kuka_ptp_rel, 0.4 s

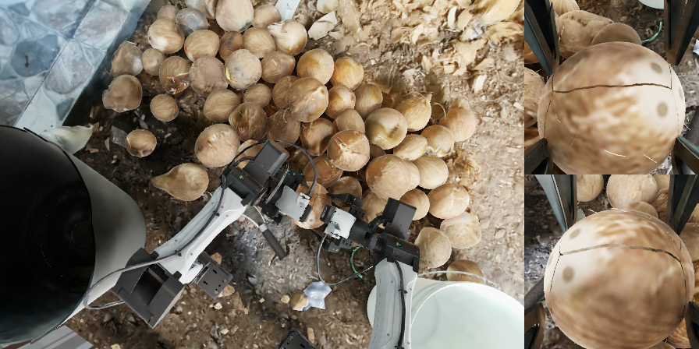R joints 18 108 78 -48 -50 -87, 322 27 258, -11 77 -63, 95 27 16, 97. L joints 0 83 55 -41 38 74, 307 102 266, 28 -63 -73, -96 -21 -19, 81. Camera 200 129 1099, 12 10 -99, 63 -78 0

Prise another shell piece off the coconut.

R: PTP_REL {A1 0.04, A2 -0.19, A3 -0.14, A4 0.78, A5 0.18, A6 0.48}
R: GRIP(75.1)
L: PTP_REL {A1 -0.04, A2 0.01, A3 0.08, A4 0.04, A5 0.16, A6 -0.33}
L: GRIP(39.8)
